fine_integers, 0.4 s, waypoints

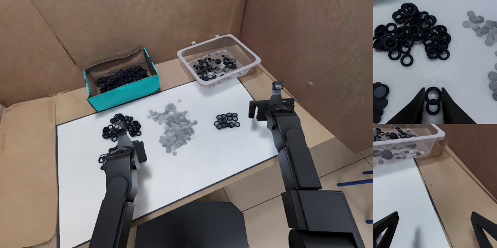R 604 -279 77, 84 -10 -53, -3 -99 14, 99. L 437 215 39, 60 15 -78, 24 -97 0, 23. Base. Camera 216 23 590, 50 0 -87, 0 -100 0
60437,-27885,7740,26284,660,14471,9921,43682,21522,3863,-28681,-3518,-10007,2279,0,0,0

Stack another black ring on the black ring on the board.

60445,-27890,7754,26277,660,14482,9921,43122,21481,3474,-28733,-3538,-10004,1804,-14,-2,3
